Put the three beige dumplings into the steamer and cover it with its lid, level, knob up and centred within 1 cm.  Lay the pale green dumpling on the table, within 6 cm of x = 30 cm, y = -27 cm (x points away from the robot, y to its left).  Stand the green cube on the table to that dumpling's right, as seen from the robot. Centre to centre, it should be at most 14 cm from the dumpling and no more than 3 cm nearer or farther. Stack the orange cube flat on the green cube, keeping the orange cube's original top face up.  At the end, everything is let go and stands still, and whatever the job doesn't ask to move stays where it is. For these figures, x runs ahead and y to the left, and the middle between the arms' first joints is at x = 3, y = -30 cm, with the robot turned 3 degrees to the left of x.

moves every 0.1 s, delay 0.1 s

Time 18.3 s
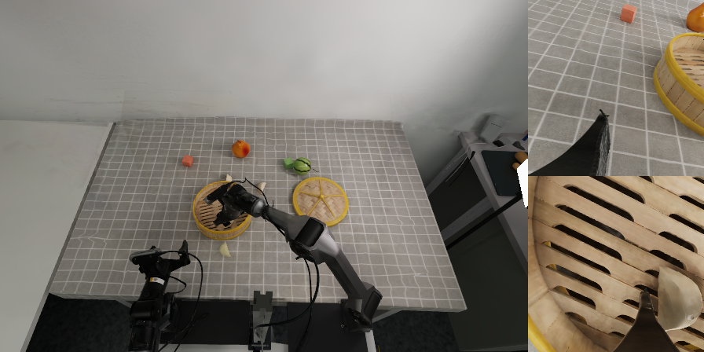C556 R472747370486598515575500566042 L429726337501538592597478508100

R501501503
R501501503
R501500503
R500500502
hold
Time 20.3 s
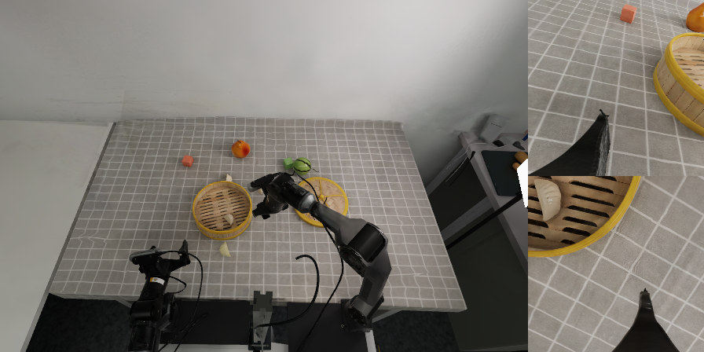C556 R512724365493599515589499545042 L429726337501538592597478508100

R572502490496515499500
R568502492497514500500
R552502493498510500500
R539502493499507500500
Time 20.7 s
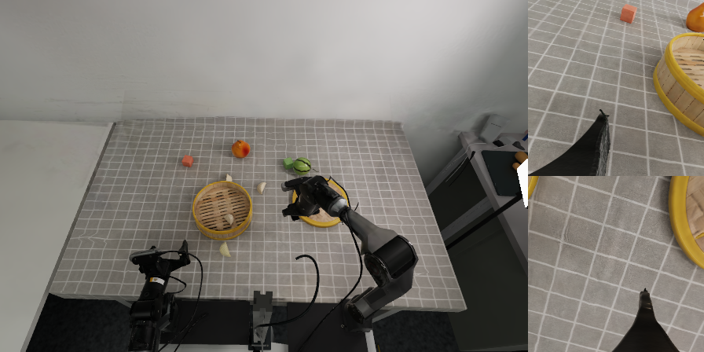C556 R537724363498599512596499528042 L429726337501538592597478508100

R520501494
R509501495
R502501497
R501501497
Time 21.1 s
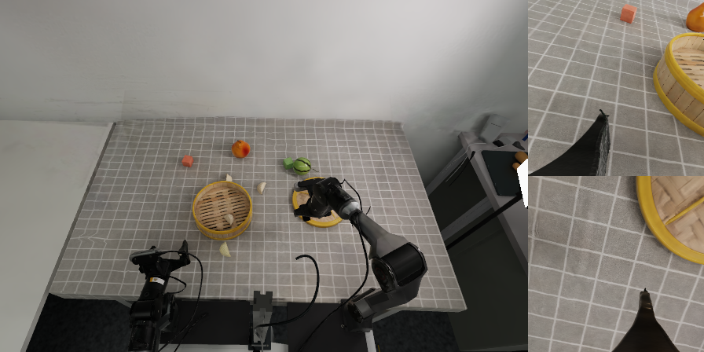C556 R544724362499599512597499523042 L429726337501538592597478508100

R501501497
R500501497
R500501497
R500501498
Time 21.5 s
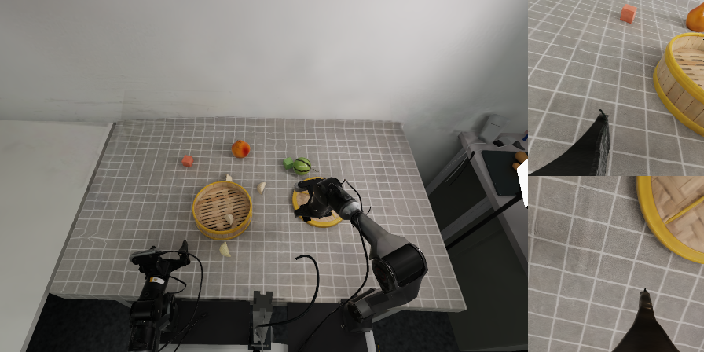C556 R544724362498599512597499523042 L429726337501538592597478508100

hold
hold
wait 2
L502493501498501500500
L504486502497503500500
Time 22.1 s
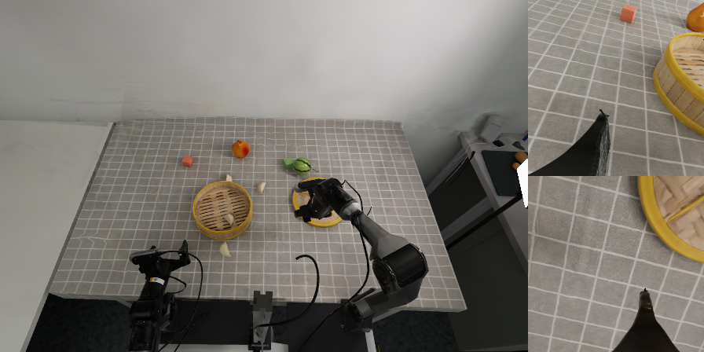C556 R544724361498599512597499524042 L429726337501539592597478508100

L508468508492506501494
L513455514489508500494
L517446525487510501492
L520445533485510502494
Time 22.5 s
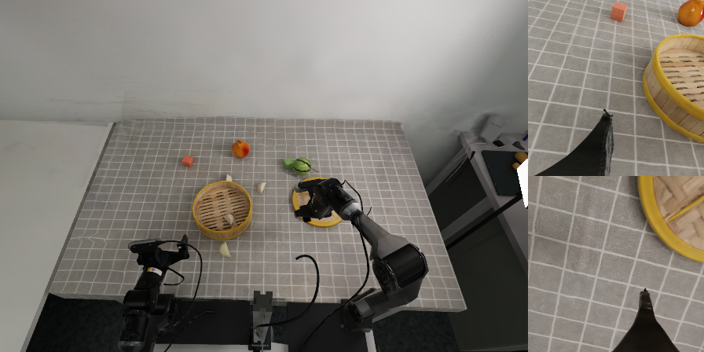C556 R544724361498599512597499524042 L431716340506547588598480504093

L524452543484511503492
L527458549483510503494
L532470556483510504492
L536477560483510504495
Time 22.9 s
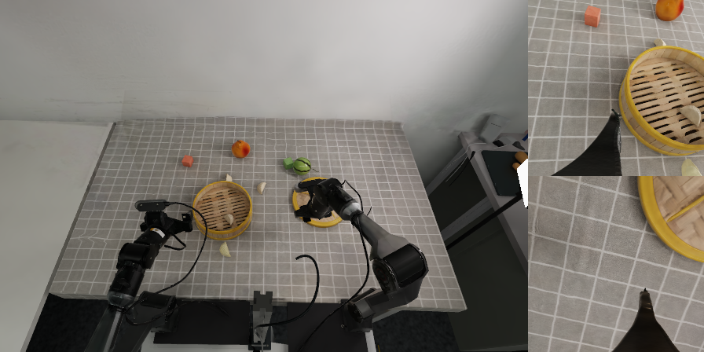C556 R544724361498599512597499524042 L439699354514563577599484495083

L541489562484510505493
L544498562485509506494
L548510559485509507493
L550516556486508507495
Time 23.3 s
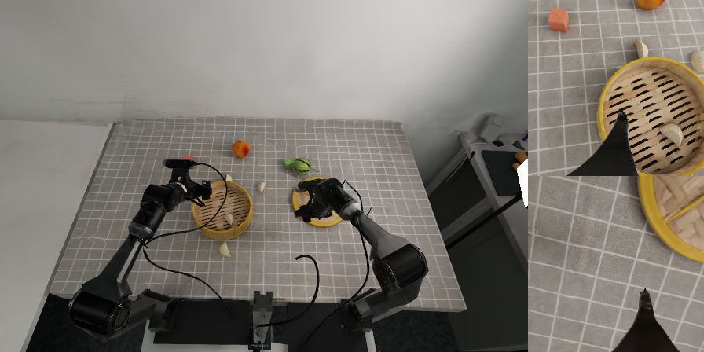C556 R544724361498599512597499524042 L453696376518577561598489486073

L552525551487508507493
L553532546488507507495
L554540540488507507494
L554544535489506507495
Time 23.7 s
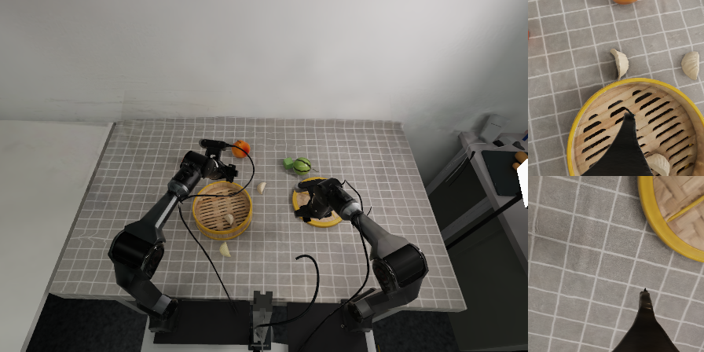C556 R544724361498599512597499524042 L471705393516587547597494477065

L552549528489506508493
L551553523490506508495
L548555515491505508495
L545555510492505508500
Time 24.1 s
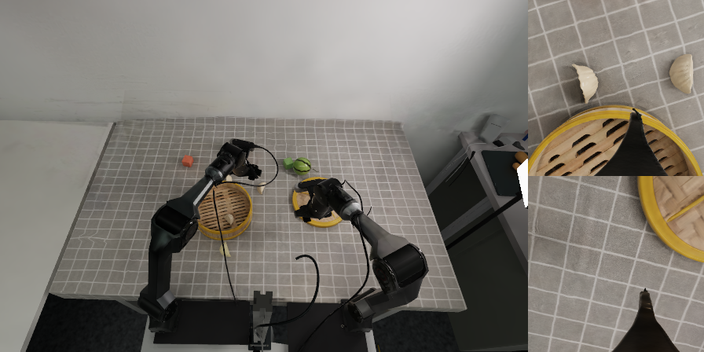C556 R544724361498599512597499524042 L488723403511593535595500470057

L534544505494504506500
L525533501495503505500
L513516500497501502500
L506504500
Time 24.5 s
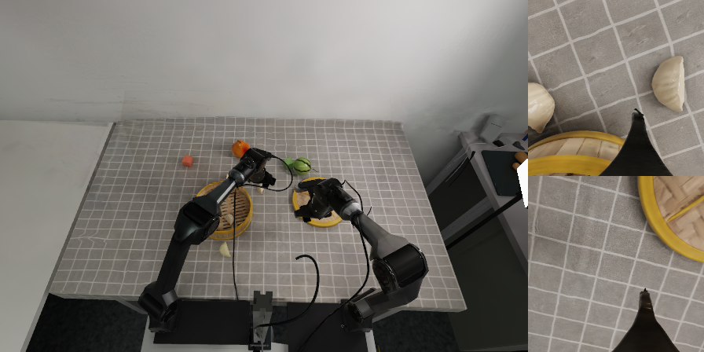C556 R544724361498599512597499524042 L499739405506596527594504465055

L503499499
L502497499
L502498499
L502498499
